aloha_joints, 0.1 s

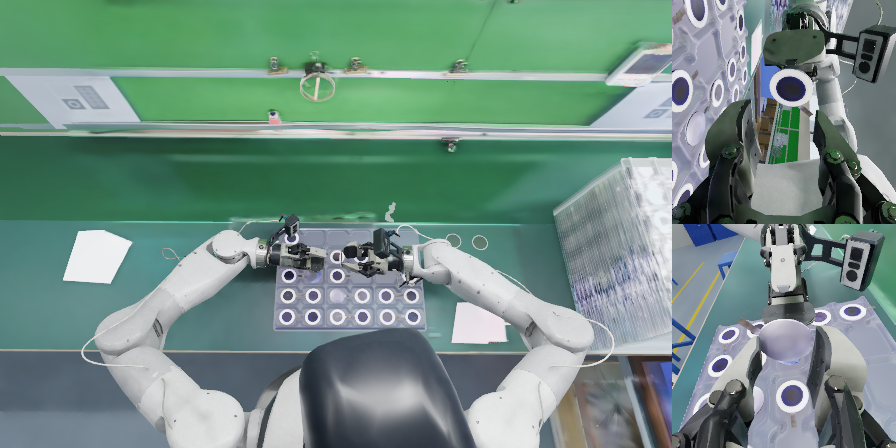R joints -24 -39 -5 -95 -18 -40 -9, 400 10 124, 5 100 -5, 98 -6 -20, 35. L joints 34 -40 -6 -83 -73 -16 -58, 403 68 122, -3 -100 -9, 14 -10 99, 43. Camera 70 37 1108, 40 0 -92, 0 -100 0
[0.593, -0.700, -0.102, -1.448, -1.267, -0.282, -1.005, 0.34, -0.411, -0.686, -0.085, -1.650, -0.306, -0.698, -0.155, 0.28]

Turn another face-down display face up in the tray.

[0.630, -0.710, -0.128, -1.449, -1.276, -0.294, -1.001, 0.33, -0.432, -0.714, -0.076, -1.607, -0.348, -0.731, -0.211, 0.20]
